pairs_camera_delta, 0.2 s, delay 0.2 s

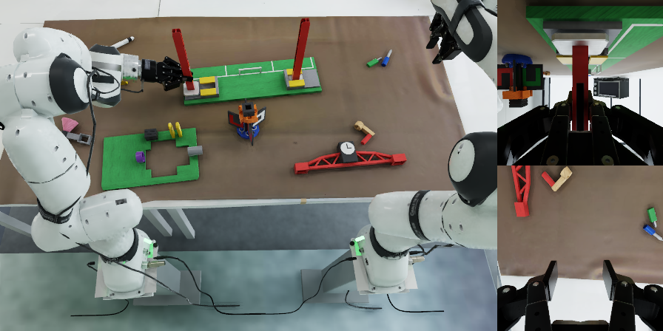R 519 -315 991, 0 42 91, -9 -90 42, 53. L -207 -311 1235, 94 5 33, -10 -90 43, 19. Camera 1089, -1 -42 -91

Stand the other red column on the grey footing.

R: position x=+0 y=+0 z=+0 grip=+1 | L: position x=+1 y=+0 z=+6 rotation rx=+0.1 ry=-0.9 rz=+0.1 grip=-19
